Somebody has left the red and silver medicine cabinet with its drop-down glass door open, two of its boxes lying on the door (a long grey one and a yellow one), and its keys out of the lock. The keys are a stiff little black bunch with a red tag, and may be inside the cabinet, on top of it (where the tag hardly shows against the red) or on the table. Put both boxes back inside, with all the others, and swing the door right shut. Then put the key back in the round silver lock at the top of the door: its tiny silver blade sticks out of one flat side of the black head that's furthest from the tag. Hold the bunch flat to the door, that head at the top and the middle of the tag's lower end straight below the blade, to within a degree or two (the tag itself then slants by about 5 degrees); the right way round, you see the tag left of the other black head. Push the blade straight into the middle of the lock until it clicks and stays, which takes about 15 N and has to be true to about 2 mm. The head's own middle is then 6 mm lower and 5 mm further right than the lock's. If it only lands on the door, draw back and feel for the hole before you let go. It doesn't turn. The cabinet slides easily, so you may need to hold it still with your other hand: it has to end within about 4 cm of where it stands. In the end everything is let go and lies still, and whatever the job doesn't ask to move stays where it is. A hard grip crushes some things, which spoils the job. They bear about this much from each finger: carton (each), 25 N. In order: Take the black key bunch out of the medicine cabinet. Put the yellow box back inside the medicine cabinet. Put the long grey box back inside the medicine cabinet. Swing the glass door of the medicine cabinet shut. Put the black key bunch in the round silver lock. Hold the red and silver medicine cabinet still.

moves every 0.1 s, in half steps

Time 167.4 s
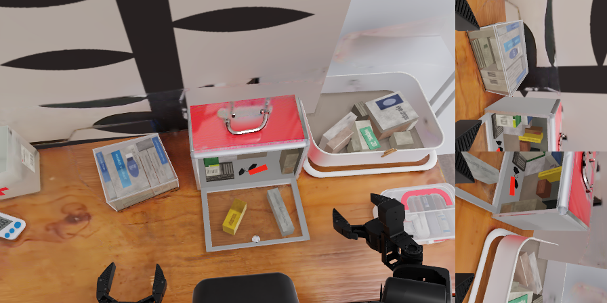C561 R587754349470558576593500537108e594741223 L447756311503524597600499497108e449709172

L531500537500500500494
L560500575500500500494
L579492592500502500488e460588555
L579498590496504504491e444592570
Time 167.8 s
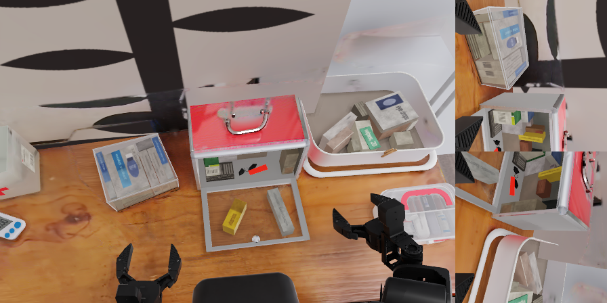C561 R587754349470558576593500537108e594741223 L458759325502528596600501498100e446722180

L588502587491510509487
L586504587489510511491
L586506587487510511487e484600623
L586510587485510513490e489594644
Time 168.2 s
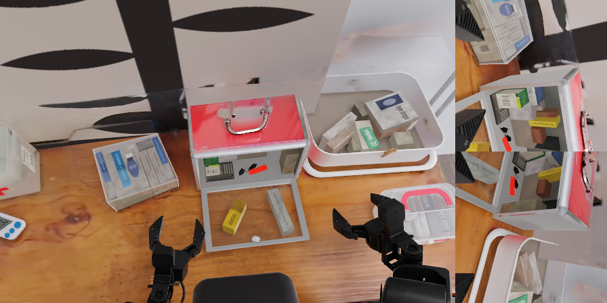C561 R587754349470558576593500537108e594741223 L474764342504540592599510491086e443741202

L588512585483514517486
L586520583481516517490
L584524583481518515484
L584530581479520514488
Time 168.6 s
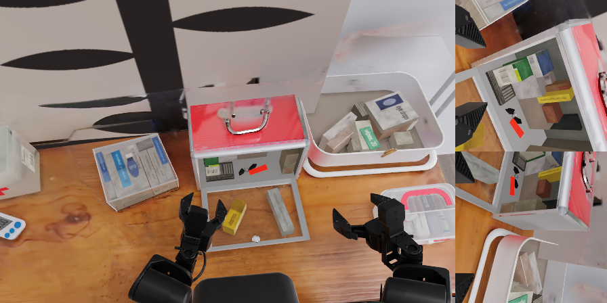C561 R587754349470558576593500537108e594741223 L491770358509555583596519477070e447753233

L582534579481526511480e502504659
L582538577483532507485e485488647
L556544575487532507482
L559544567492536499488
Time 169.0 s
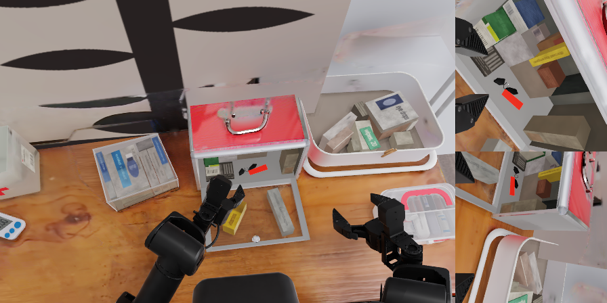C561 R587754349470558576593500537108e594741223 L508778372526564572587517453050e446751260

L541552561496524500492
L530556558498514502500
L520536530498508500500e491486535
L501514508e489492515
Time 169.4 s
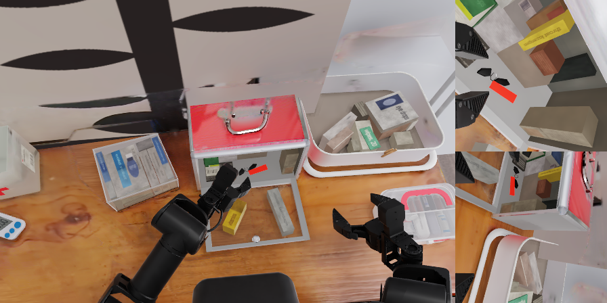C561 R587754349470558576593500537108e594741223 L514786381534565568582515445045e444748270

L496502502
hold
hold
L505518516
L508532529502500502500
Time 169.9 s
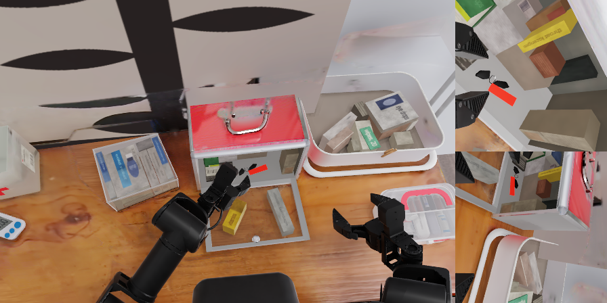C561 R587754349470558576593500537108e594741223 L514788383533565569582517445045e444747271

L510536525
L509528519
L507522517498500502488e498488524
L507516515498498502488e494486526
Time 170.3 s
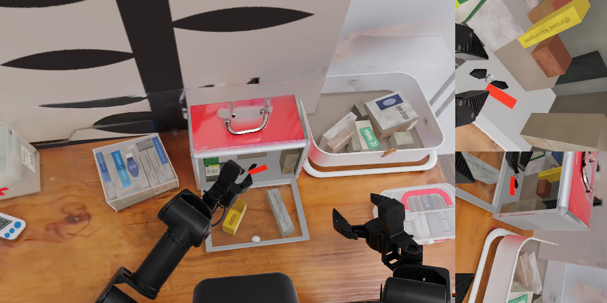C561 R587754349470558576593500537108e594741223 L516793387533565568582516445042e445746275

L503512514500500502491
L503512510
L505512508
L507510509
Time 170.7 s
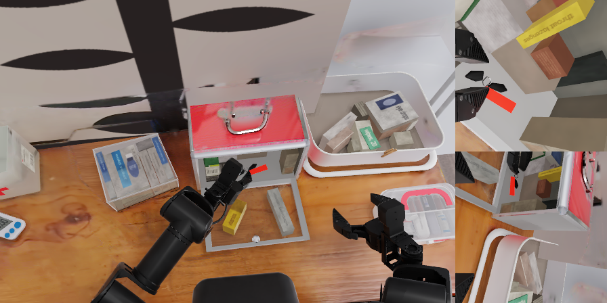C561 R587754349470558576593500537108e594741223 L516796389532566568582517445033e446744277

L506506506e493490513
L502504504500500500495e487490515
L498504506502500502495
L500504502500500500468
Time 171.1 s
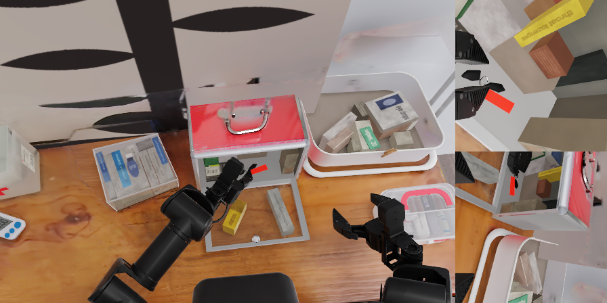C561 R587754349470558576593500537108e594741223 L517796391532565569582517445030e445743280

L500504500500500500471
L502500502500500500481
L502500500500500500486e487492511
L502500500500500500486e487492511
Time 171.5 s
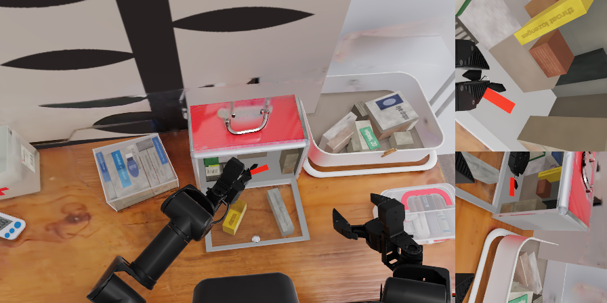C561 R587754349470558576593500537108e594741223 L517797391532565569582517445015e444742281

L496502502500500502486
hold
hold
hold
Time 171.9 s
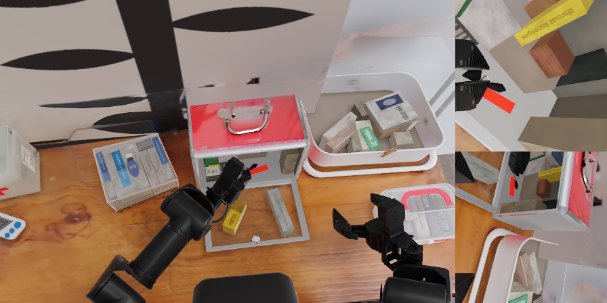C561 R587754349470558576593500537108e594741223 L517797391532566568582517445015e444742281

hold
hold
hold
hold
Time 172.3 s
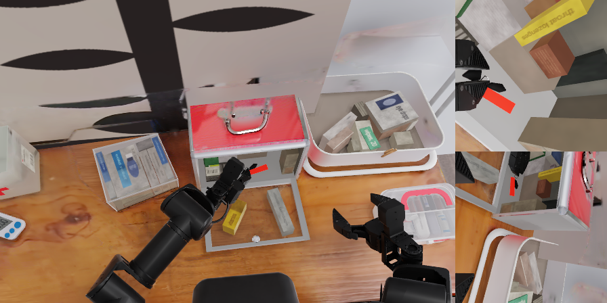C561 R587754349470558576593500537108e594741223 L517797391532566568582517445015e443742281

L491470483
L485440467
L486418447504506496490
L487414429506510494490
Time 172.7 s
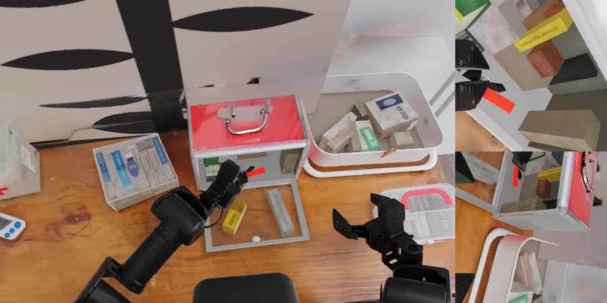C561 R587754349470558576593500537108e594741223 L514786382533565568581517444015e435742277

L497424411510524495490
L513428405515538491490
L524448396514544495490
L533462390514548499490
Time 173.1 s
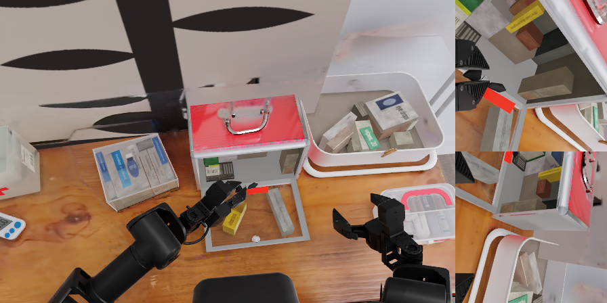C561 R587754349470558576593500537108e594741223 L514774366550558564567520429015e419739269

L539478385510552503490
L535492384506554506490
L541504387504558506490
L539518391499558510490
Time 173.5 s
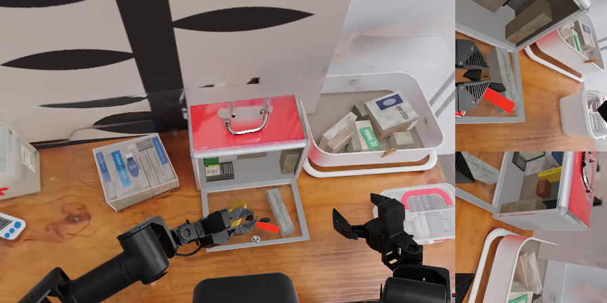C561 R587754349470558576593500537108e594741223 L523773339572559538528526407015e407731268

L538536395493560512490
L536544400491560509490e516498529
L531562414489556507490e530512526
L532574420488552505490
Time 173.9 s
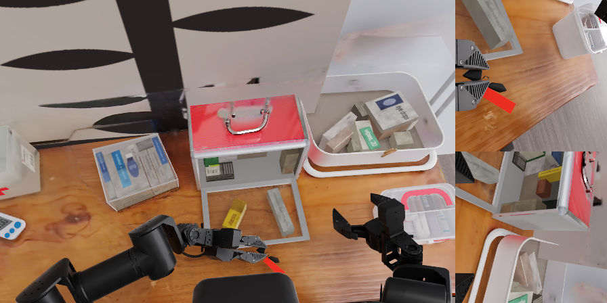C561 R587754349470558576593500537108e594741223 L531783318577564500484520403015e409730273

L518578453494528506490
L510574479498506502490
L501562488
L497552488
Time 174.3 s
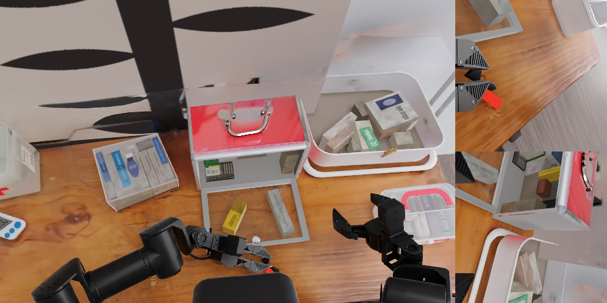C561 R587754349470558576593500537108e594741223 L534793315577563494477520405016e414733275

L493548489496500506490
L491542489496500506490
L491532491
L490526493
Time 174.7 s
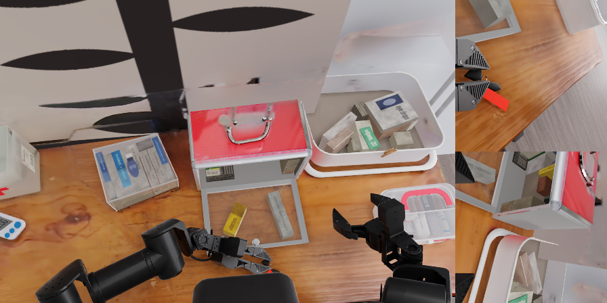C561 R587754349470558576593500537108e594741223 L534797314577564494476519405015e415734275

L490522493
L490520493
L490520493
L490520493
L490520493
L490520493
L496510496
L500500500
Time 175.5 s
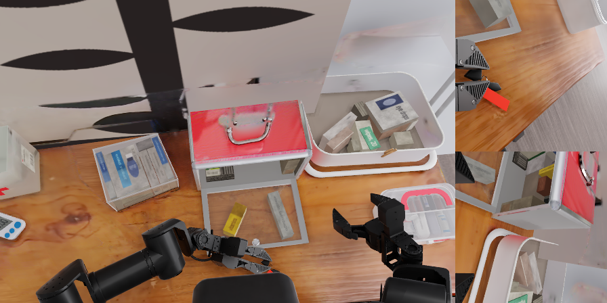C561 R587754349470558576593500537108e594741223 L534797314576564493476518405015e416734275

L500500498500500504518
L498502498500500502518
L498504498500500502515
L500500498500500500506
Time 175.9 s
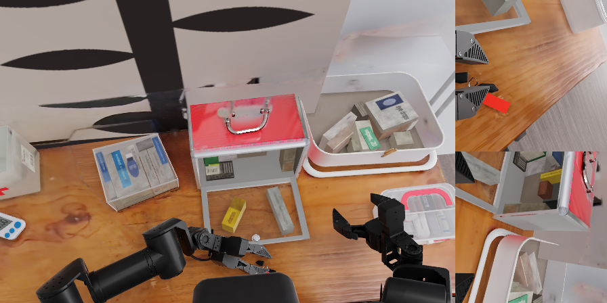C561 R587754349470558576593500537108e594741223 L533797315575566494476518404031e416734275

hold
hold
hold
hold
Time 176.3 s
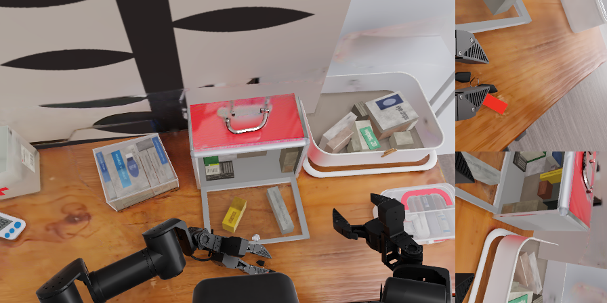C561 R587754349470558576593500537108e594741223 L533797314575566493476518404032e415734275

L496494500
L490488501
L470468504
L453448506
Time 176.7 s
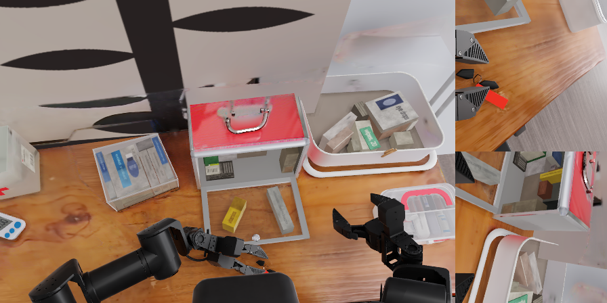C561 R587754349470558576593500537108e594741223 L529793314575565493476517404032e411731274

L442432503508500503507
L437422491514502505507
L457442487537508517512
L479466490560512531509
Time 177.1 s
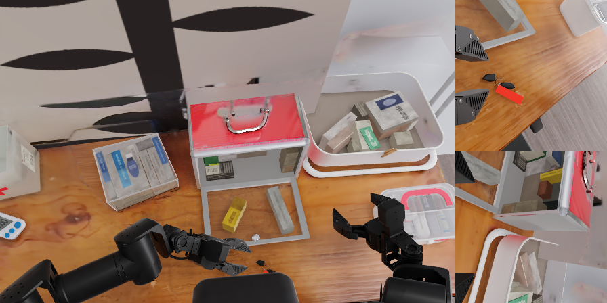C561 R587754349470558576593500537108e594741223 L518783315570572503474529408039e401723271

L498470478561518535513
L498472478559520539509e514502521
L498476478555524542512e533508539
L498482474553526544508
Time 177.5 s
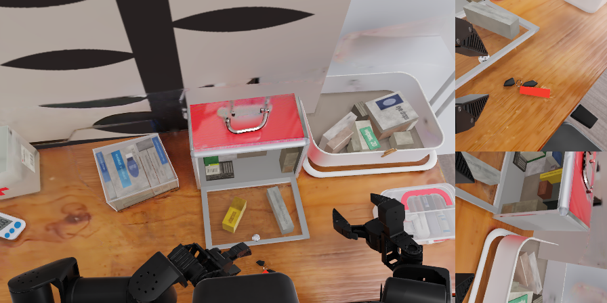C561 R587754349470558576593500537108e594741223 L515777313545582535446556437054e405722278

L494484477548532548511
L490490479544534554508
L489490491538538553512
L484494497532544555509
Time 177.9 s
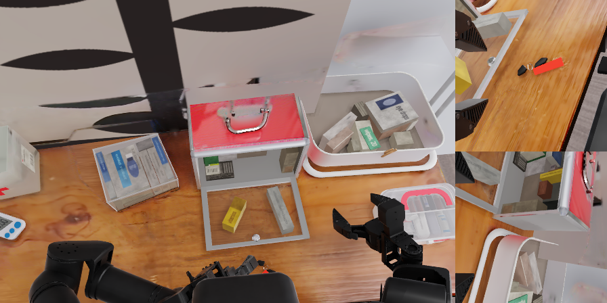C561 R587754349470558576593500537108e594741223 L513774309526582551414543473066e416719292

L483490513528550550510
L483492519522554548506e514436549
L479496536517558545500e497416542
L480500547511562541500
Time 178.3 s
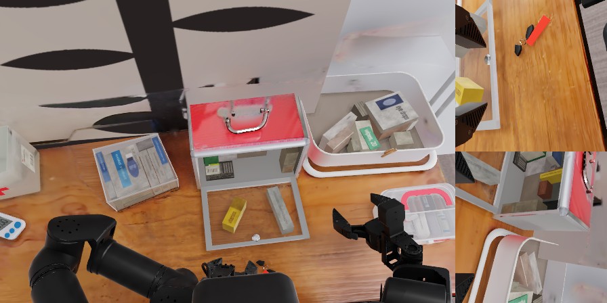C561 R587754349470558576593500537108e594741223 L510774312520584551403512519073e419705302

L478512583510554531500
L474528604506544523500
L473542616505520514500
L477546617504502506500
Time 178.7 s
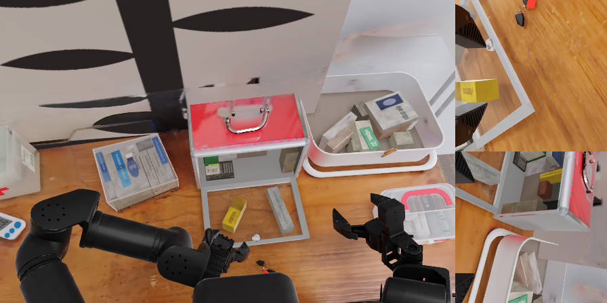C561 R587754349470558576593500537108e594741223 L507781331523585548410499544073e418691306

L485530565e500512498
L490508525e494514494
hold
L500498504
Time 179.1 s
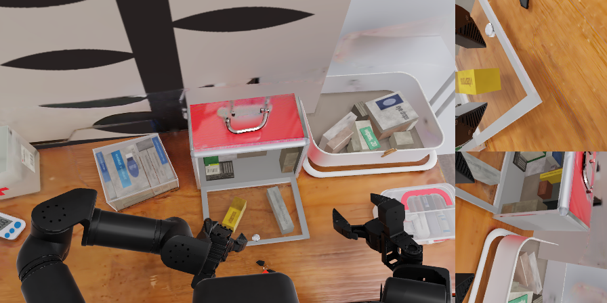C561 R587754349470558576593500537108e594741223 L505784336522585548410498544073e418693306

L498498504
L498500504
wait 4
L502500506498500498496
L503502512
L503502516498498498500
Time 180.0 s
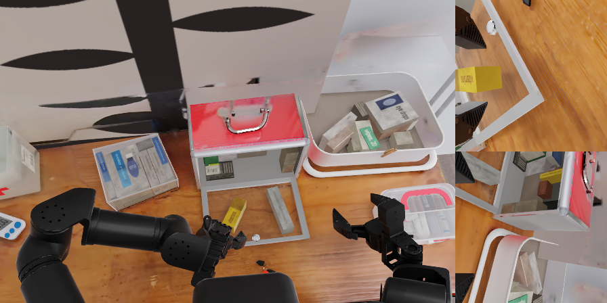C561 R587754349470558576593500537108e594741223 L505784338522585547410499543071e418693306

L503500516496498498500
L505500516496498498500
L505498516498498498500
L505500514496498496500
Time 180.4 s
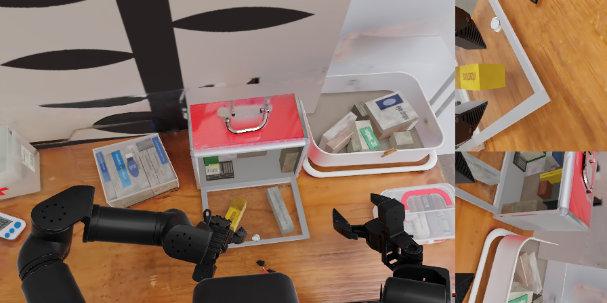C561 R587754349470558576593500537108e594741223 L505785340522586546409501542070e418692306

L505500514
L503500516498498498500
L503500512496500498500
L505504512498500498494
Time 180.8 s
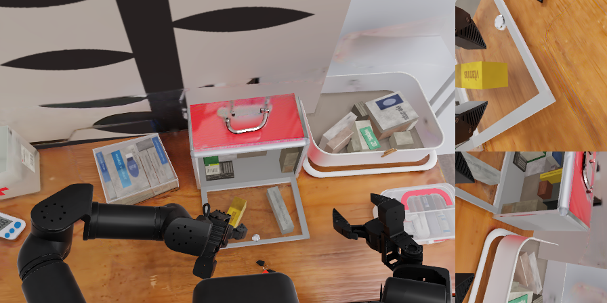C561 R587754349470558576593500537108e594741223 L506785343524587544409504541070e419692307

L505508510500500500494
L506512506500500500488
L506514504500500500490
L504514504500500500493
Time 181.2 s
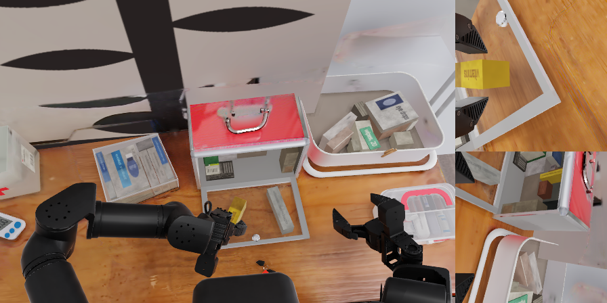C561 R587754349470558576593500537108e594741223 L507787345524587544409504540058e420693307

L506514504
L504514504
L506516502
L504512502
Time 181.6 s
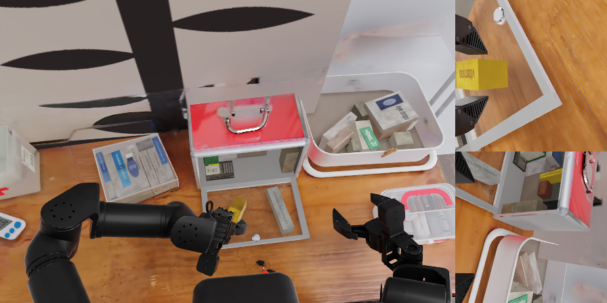C561 R587754349470558576593500537108e594741223 L507790346524587544409504540057e421694308

L504508502
L502508502
L502506498498500500494
L502502496498500500494
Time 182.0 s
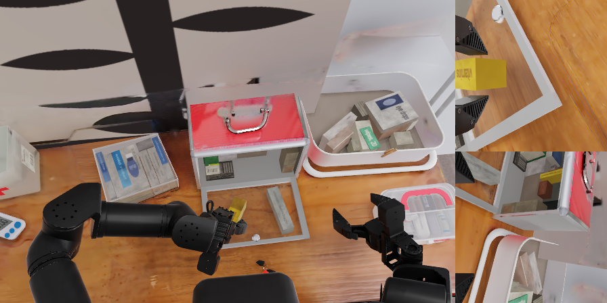C561 R587754349470558576593500537108e594741223 L508791347523587544408504540054e422694308

L502500498500502500488
L502498498500502500488
L502498498500500498488e496506496
L500498498500500498488e496508496
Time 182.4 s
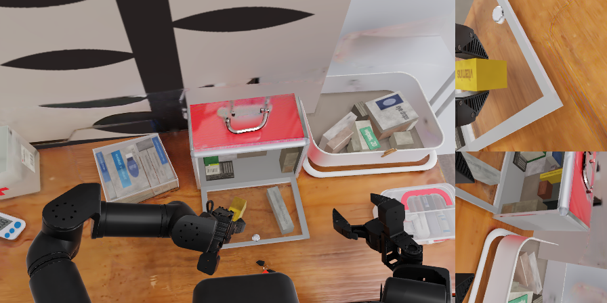C561 R587754349470558576593500537108e594741223 L508791347524587544409505540040e422695308

L500500496500500500490
L502500498500500500493
L502500498500500500494
L500500500500500500494
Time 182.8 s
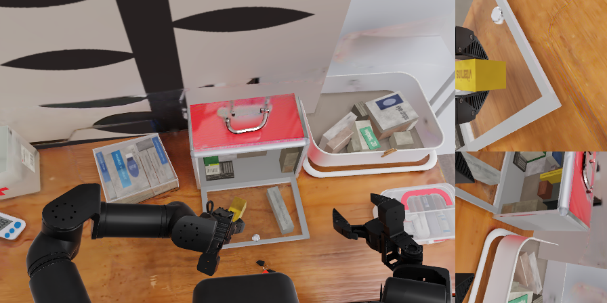C561 R587754349470558576593500537108e594741223 L508791346524587544409505540038e421694307

L500500500500500500504
L504458502498498494500
L508414505495494490500
L515408517486478469500
L519424517478466450500
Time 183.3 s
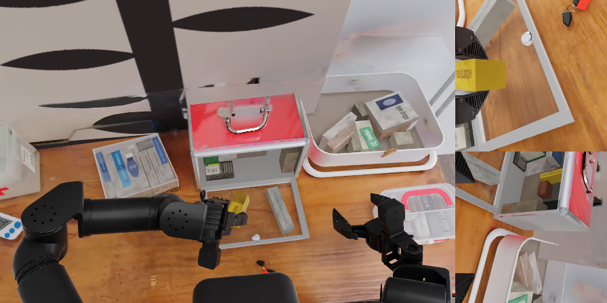C561 R587754349470558576593500537108e594741223 L510777347534586539407524529038e415691305

L509452515470462450500
L515466511466462449500e457534461
L513478517462458453500e469540465
L509486517459456457500
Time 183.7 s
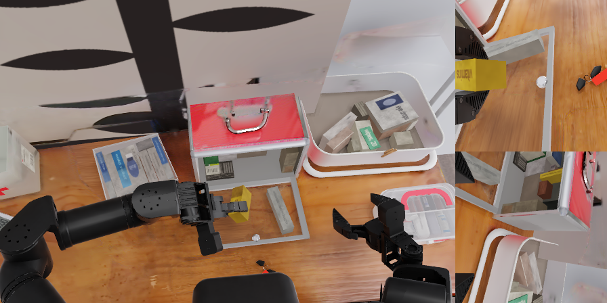C561 R587754349470558576593500537108e594741223 L514770348555579529420559491038e406697297

L509490519459456461500
L509494517457456465500
L508498521458452469500
L508502521458448471500
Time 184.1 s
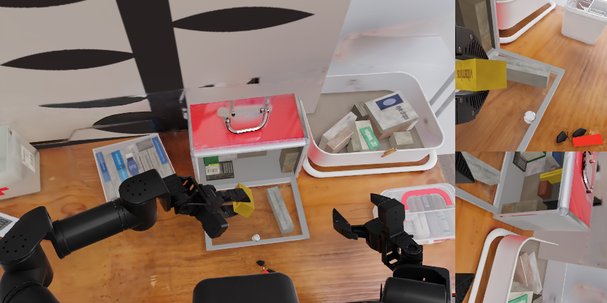C561 R587754349470558576593500537108e594741223 L516769351565572525448566446038e405703293

L511506517458446473500
L513506515460446475500e506548478
L515506517464444477500e510552477
L519504519466442475500
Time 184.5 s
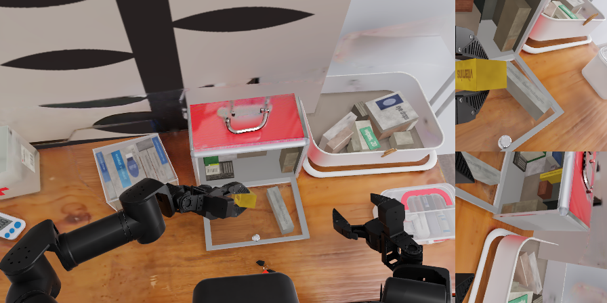C561 R587754349470558576593500537108e594741223 L518770356565568533490552415037e406712289

L521504518470442476500
L516508521472440478500
L518510523476438478500
L520510528480436478500
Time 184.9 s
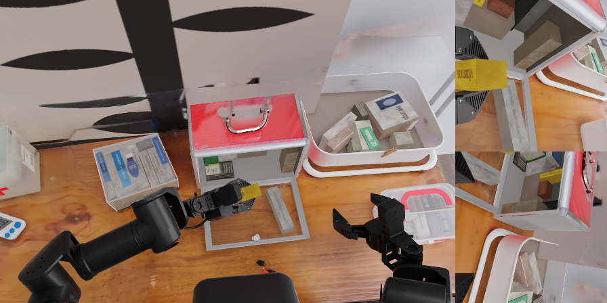C561 R587754349470558576593500537108e594741223 L521773362557565550539532414037e414725285

L522510530482434475500
L519512534486434473500e601602444
L517520541488432473500e618598433
L519526544490432471500
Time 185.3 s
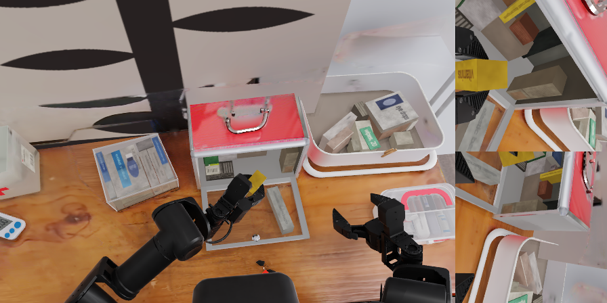C561 R587754349470558576593500537108e594741223 L525774369542561567576518437037e432742276

L524530558494436469500
L525534570498440470500
L526536572497466482500
L527536570496492496500e534474557
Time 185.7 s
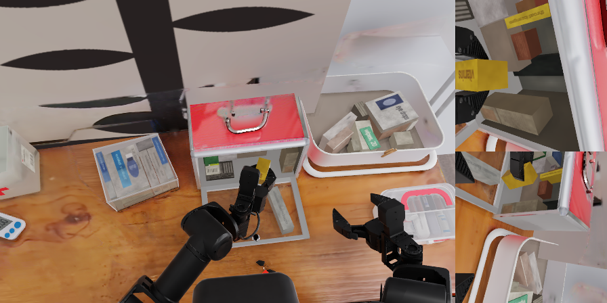C561 R587754349470558576593500537108e594741223 L532780384525556579596499471038e455748271

L515520571e509466571
L511514563
L510520531
L503520510
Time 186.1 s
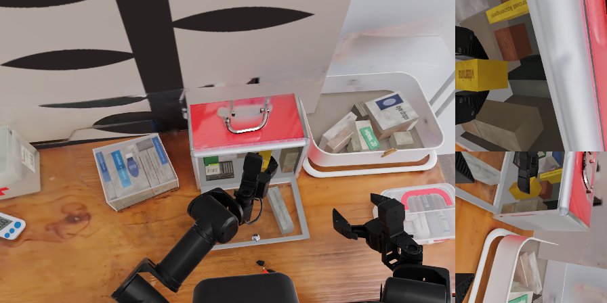C561 R587754349470558576593500537108e594741223 L534783394524556580596500471038e457743280

L502514500e487492513
L502504498e487492513
L498498504
hold
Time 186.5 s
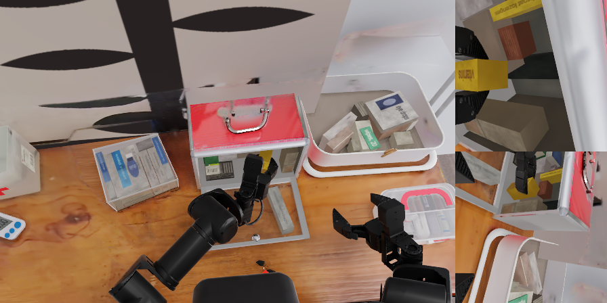C561 R587754349470558576593500537108e594741223 L534784394524556579596500471038e456742282

hold
R461508511505490486493 L498502502500500500515
R422516522510482473493 L498504500500500500515
R409522515513468457489 L497500490500500500512
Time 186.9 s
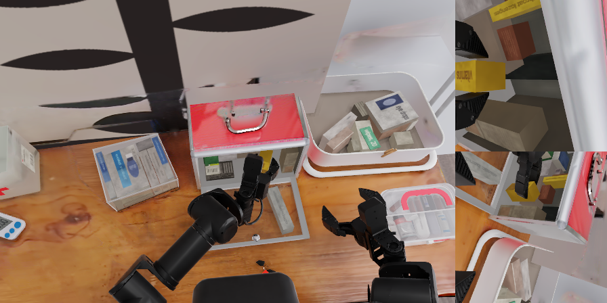C561 R579755353473557577588483543103e600739223 L534784394524556580596500471049e455743281

R421520508516460445492 L494496477500500500505e470498502
R436526499513456441491e618434525 L489490457e454504492
R442528496510456443494e617432549 L484484445
R454524496513456441492 L482476420500500494500
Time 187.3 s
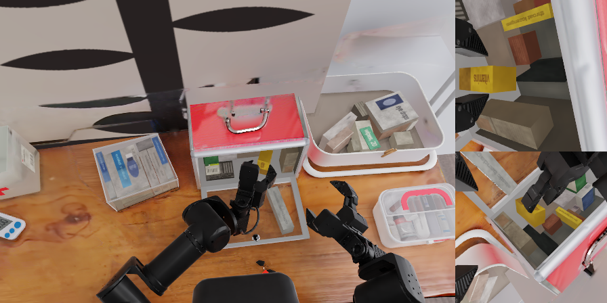C561 R568758354475559577557444561093e621726230 L530782385523555580596500472051e447744277

R458524495511456441494 L474474402499496490500
R462524493509456440493 L463462409501482464500
R466518495511454441495 L460454421503472440500
R470518494508452442493 L448470420497470434511e462524367
